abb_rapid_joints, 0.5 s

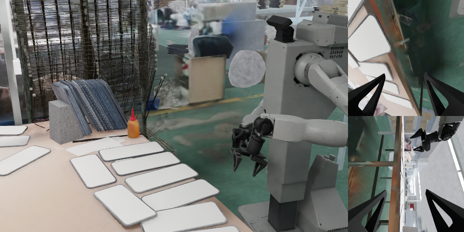R joints 20 -31 35 121 79 9 -4, 351 49 49, 62 79 1, 0 0 100, 89. L joints -11 69 2 -121 -29 22 75, 470 419 106, 34 4 -94, -93 12 -33, 89. Torso joints -379. Base. Head 0 38. Camera 1145 1775 895, -25 -91 -34, -96 26 0
T_ROB_R: MoveAbsJ [19.5,-30.9,34.7,120.7,78.8,8.6,-4.0], vmax, fine, tool0;
T_ROB_R: g_MoveTo 89.1;
T_ROB_L: MoveAbsJ [-10.8,68.7,2.0,-120.6,-29.0,21.5,75.0], vmax, fine, tool0;
T_ROB_L: g_MoveTo 89.2;
Set_torso [-379.3];
Set_base [0.0,0.0,0.0];
Set_head [0.0,37.7];

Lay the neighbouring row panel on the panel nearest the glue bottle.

Set_base [18.9,16.7,-2.6];
